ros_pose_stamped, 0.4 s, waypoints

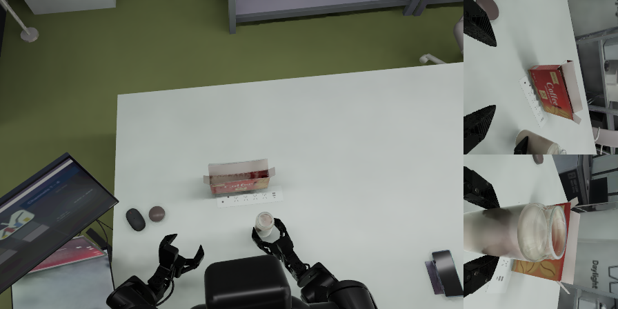R 349 -111 89, 82 40 -40, 44 -90 0, 70. L 306 161 172, 70 -40 -59, -50 -87 0, 95. Camera 70 10 1468, 39 -2 -92, -10 -99 -2
right_pose: {position: {x: 0.3489, y: -0.1110, z: 0.0892}, orientation: {x: -0.814, y: -0.188, z: -0.535, w: 0.124}}
right_gripper: {position: 0.0701}
left_pose: {position: {x: 0.3056, y: 0.1612, z: 0.1718}, orientation: {x: 0.861, y: -0.228, z: 0.439, w: 0.118}}
left_gripper: {position: 0.0946}

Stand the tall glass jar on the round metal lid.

right_pose: {position: {x: 0.3604, y: 0.0257, z: 0.0957}, orientation: {x: -0.770, y: -0.310, z: -0.517, w: 0.207}}
right_gripper: {position: 0.0291}
left_pose: {position: {x: 0.2915, y: 0.1460, z: 0.1812}, orientation: {x: 0.846, y: -0.267, z: 0.441, w: 0.135}}
